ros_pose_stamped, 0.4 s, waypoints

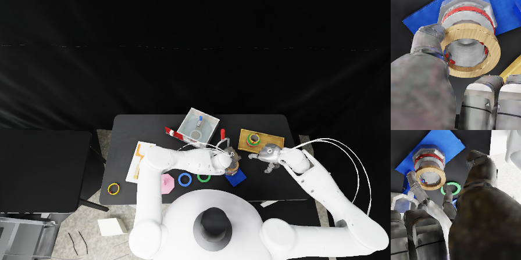R 345 -272 238, 1 0 -100, -74 -67 0, 84, tips -53 -54 197, -49 -152 196, -18 -80 94, 2 -80 88, 23 -81 82. L 386 -137 105, 7 7 -100, 73 -68 0, 75, tips -50 60 197, -51 151 197, -17 77 97, 3 78 91, 24 78 85. Camera 8 50 1295, 45 1 -90, 0 -100 -1
right_pose: {position: {x: 0.3454, y: -0.2716, z: 0.2376}, orientation: {x: -0.913, y: 0.408, z: -0.002, w: 0.001}}
right_gripper: {position: 0.0844}
right_thumb: {thumb_x: -0.0526, thumb_y: -0.0539, thumb_z: 0.1967}
right_index: {index_x: -0.0493, index_y: -0.1516, index_z: 0.1961}
right_middle: {middle_x: -0.0183, middle_y: -0.0797, middle_z: 0.0940}
right_ring: {ring_x: 0.0018, ring_y: -0.0804, ring_z: 0.0877}
right_little: {little_x: 0.0231, little_y: -0.0809, little_z: 0.0817}
left_pose: {position: {x: 0.3864, y: -0.1371, z: 0.1054}, orientation: {x: -0.917, y: -0.397, z: -0.045, w: 0.017}}
left_gripper: {position: 0.0752}
left_thumb: {thumb_x: -0.0500, thumb_y: 0.0604, thumb_z: 0.1974}
left_index: {index_x: -0.0512, index_y: 0.1509, index_z: 0.1968}
left_middle: {middle_x: -0.0172, middle_y: 0.0773, middle_z: 0.0974}
left_ring: {ring_x: 0.0026, ring_y: 0.0776, ring_z: 0.0915}
left_little: {little_x: 0.0240, little_y: 0.0784, little_z: 0.0849}

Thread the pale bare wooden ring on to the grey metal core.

right_pose: {position: {x: 0.3453, y: -0.2716, z: 0.2375}, orientation: {x: -0.913, y: 0.408, z: -0.002, w: 0.001}}
right_gripper: {position: 0.0861}
right_thumb: {thumb_x: -0.0524, thumb_y: -0.0546, thumb_z: 0.1969}
left_pose: {position: {x: 0.3866, y: -0.1378, z: 0.0828}, orientation: {x: -0.917, y: -0.396, z: -0.045, w: 0.017}}
left_gripper: {position: 0.0713}
left_thumb: {thumb_x: -0.0503, thumb_y: 0.0598, thumb_z: 0.1974}
left_ring: {ring_x: 0.0026, ring_y: 0.0776, ring_z: 0.0914}
